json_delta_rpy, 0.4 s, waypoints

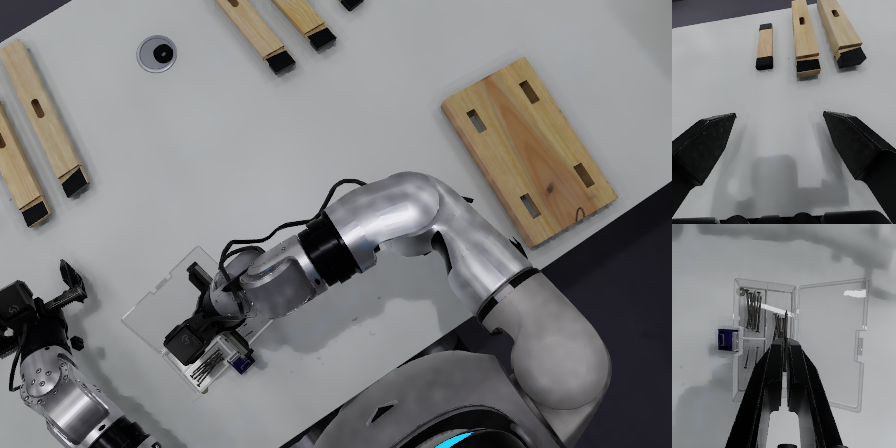R 238 125 49, 5 51 -86, 97 17 16, 2. L 415 278 32, 84 -1 -53, -8 -99 -10, 85. Camera 142 -9 773, 14 -10 -98, -58 -81 0

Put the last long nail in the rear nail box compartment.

{"right": {"position": {"x": -2.7, "y": 3.1, "z": 1.0}, "rotation": {"roll": 0.0, "pitch": -0.3, "yaw": 0.7}, "grip": 0.00}, "left": {"position": {"x": 0.1, "y": 0.1, "z": 0.3}}}
